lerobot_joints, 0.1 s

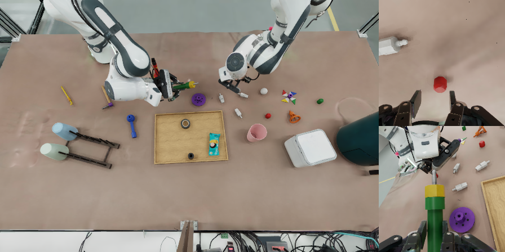R joints 16 18 23 -122 65 126 -96, 347 -28 173, -41 70 -59, 89 15 -44, 24. L joints -10 9 -34 -144 2 123 -10, 213 299 64, -42 31 -85, -59 -81 0, 43. Camera 829 28 933, -34 -2 -94, 0 100 -2
{"right_j1.pos": 15.7, "right_j2.pos": 18.0, "right_j3.pos": 23.3, "right_j4.pos": -122.3, "right_j5.pos": 64.7, "right_j6.pos": 126.1, "right_j7.pos": -95.8, "right_grip.pos": 28, "left_j1.pos": -10.1, "left_j2.pos": 9.4, "left_j3.pos": -34.1, "left_j4.pos": -144.3, "left_j5.pos": 2.3, "left_j6.pos": 122.6, "left_j7.pos": -10.1, "left_grip.pos": 50}

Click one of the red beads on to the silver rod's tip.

{"right_j1.pos": 15.6, "right_j2.pos": 17.9, "right_j3.pos": 23.3, "right_j4.pos": -122.4, "right_j5.pos": 64.7, "right_j6.pos": 126.0, "right_j7.pos": -95.8, "right_grip.pos": 1, "left_j1.pos": -11.5, "left_j2.pos": 12.0, "left_j3.pos": -34.5, "left_j4.pos": -145.8, "left_j5.pos": 5.4, "left_j6.pos": 125.3, "left_j7.pos": -9.8, "left_grip.pos": 50}
